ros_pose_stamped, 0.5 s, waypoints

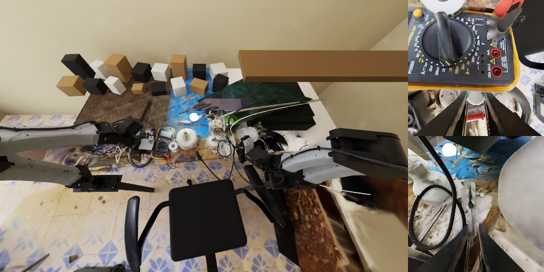R 182 -231 17, 69 47 -55, 52 -85 -8, 16. L 163 254 27, -2 -36 -93, -100 7 0, 27. Camera -68 -34 657, 45 -2 -89, -1 -100 1
right_pose: {position: {x: 0.1825, y: -0.2309, z: 0.0167}, orientation: {x: -0.853, y: -0.222, z: -0.444, w: 0.161}}
right_gripper: {position: 0.0164}
left_pose: {position: {x: 0.1630, y: 0.2543, z: 0.0271}, orientation: {x: 0.671, y: -0.718, z: 0.126, w: 0.133}}
left_gripper: {position: 0.0271}

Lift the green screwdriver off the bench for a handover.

right_pose: {position: {x: 0.1820, y: -0.2342, z: 0.0140}, orientation: {x: -0.853, y: -0.227, z: -0.443, w: 0.157}}
right_gripper: {position: 0.0154}
left_pose: {position: {x: 0.1627, y: 0.2542, z: 0.0266}, orientation: {x: 0.671, y: -0.718, z: 0.126, w: 0.133}}
left_gripper: {position: 0.0000}
